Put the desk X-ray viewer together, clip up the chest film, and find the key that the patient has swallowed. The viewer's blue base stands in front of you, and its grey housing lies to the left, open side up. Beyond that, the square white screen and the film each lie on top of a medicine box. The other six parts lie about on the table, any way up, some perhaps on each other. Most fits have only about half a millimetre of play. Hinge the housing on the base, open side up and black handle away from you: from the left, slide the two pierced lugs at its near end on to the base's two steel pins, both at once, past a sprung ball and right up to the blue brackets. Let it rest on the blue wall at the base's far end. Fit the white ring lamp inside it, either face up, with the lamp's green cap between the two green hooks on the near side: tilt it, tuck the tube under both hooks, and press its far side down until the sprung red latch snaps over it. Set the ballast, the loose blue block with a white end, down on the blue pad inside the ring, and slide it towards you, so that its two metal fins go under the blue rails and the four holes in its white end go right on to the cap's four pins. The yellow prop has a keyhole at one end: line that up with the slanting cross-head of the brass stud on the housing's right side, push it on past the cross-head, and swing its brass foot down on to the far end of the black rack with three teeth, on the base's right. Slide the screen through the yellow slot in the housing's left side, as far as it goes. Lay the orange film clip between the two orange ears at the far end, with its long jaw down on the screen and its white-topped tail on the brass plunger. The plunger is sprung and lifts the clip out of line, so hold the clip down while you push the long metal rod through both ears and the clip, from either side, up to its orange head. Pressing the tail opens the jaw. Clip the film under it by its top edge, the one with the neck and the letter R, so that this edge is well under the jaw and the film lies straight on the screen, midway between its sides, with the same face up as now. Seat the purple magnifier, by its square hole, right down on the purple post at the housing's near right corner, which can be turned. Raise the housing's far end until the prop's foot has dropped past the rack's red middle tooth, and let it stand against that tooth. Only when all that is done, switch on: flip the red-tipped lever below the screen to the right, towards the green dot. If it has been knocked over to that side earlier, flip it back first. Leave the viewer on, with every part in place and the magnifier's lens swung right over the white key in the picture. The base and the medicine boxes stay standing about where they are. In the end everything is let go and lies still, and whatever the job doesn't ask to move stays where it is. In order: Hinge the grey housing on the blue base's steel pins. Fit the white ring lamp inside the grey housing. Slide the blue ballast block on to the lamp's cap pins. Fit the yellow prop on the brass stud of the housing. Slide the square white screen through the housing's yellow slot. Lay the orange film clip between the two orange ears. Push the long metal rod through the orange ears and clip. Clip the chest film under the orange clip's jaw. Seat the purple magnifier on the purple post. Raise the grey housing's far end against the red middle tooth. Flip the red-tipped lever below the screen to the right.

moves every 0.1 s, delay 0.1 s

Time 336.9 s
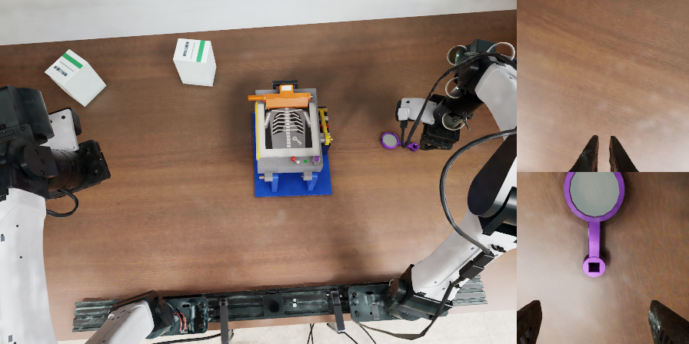C572 R598684332501600499530501596065 L423643297488594532593500537007

hold
hold
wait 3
R500511499
R500520498
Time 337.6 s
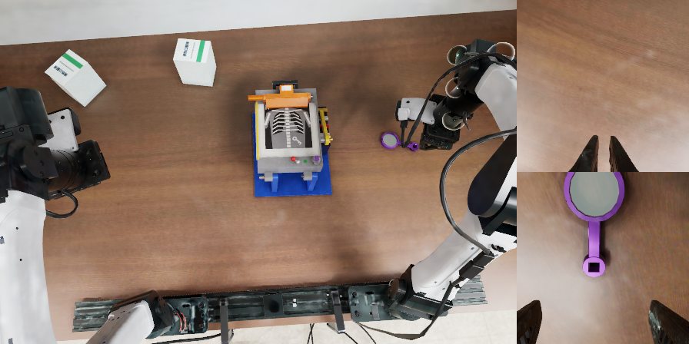C572 R598684332501600499530501596065 L423643297487594532593500537007

R499522496
R497525489496500502500
R497523490496500502500
R497522491497500501500
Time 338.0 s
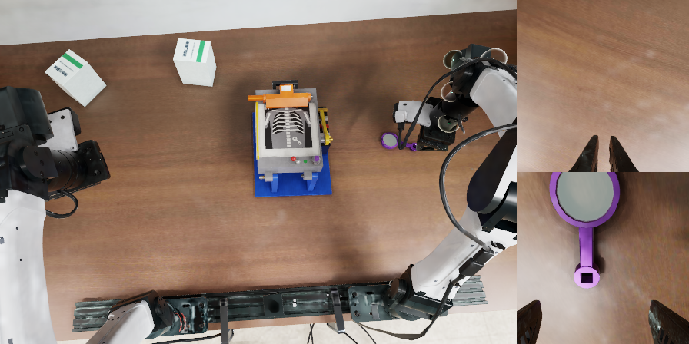C572 R598689333501600500530499596065 L423643297487594532593500537007

R497519492
R497516492
R497515492
R497516492
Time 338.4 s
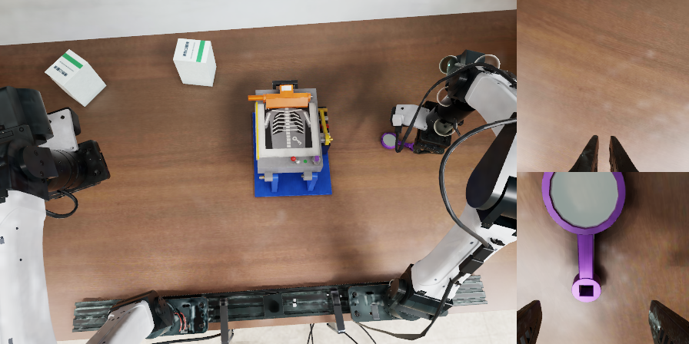C572 R598693333501600500530500595065 L423643297487594532593500537007

R497517491
R497517491497500501500
R497513491497500501500
R497510491
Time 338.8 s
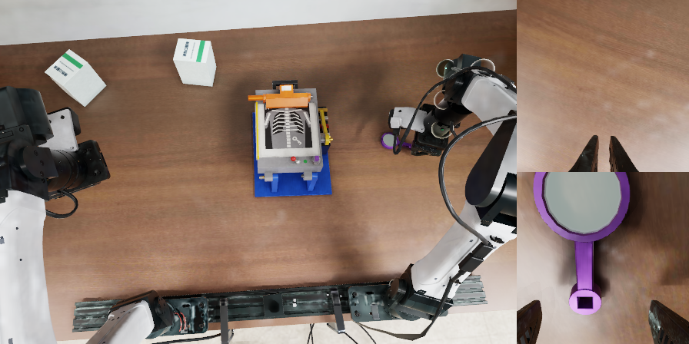C572 R598696333501600500530500595065 L423643297487594532593500537007

R497508492
R497507492
R497507492
R498507493
R498505494
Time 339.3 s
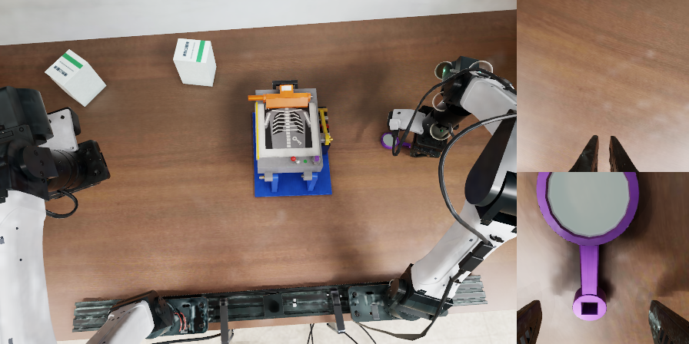C572 R598697332501600499530501595065 L423643297487594532593500537007

R499503497
R499502498
hold
hold
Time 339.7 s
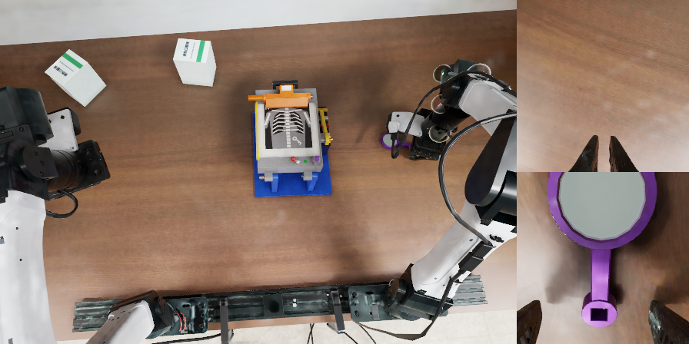C572 R598698331500600497530502595065 L423643297487594532593500537007

R500500500500500500460
R500500500500500500460
R500500500500500500460
R500500500500500500475
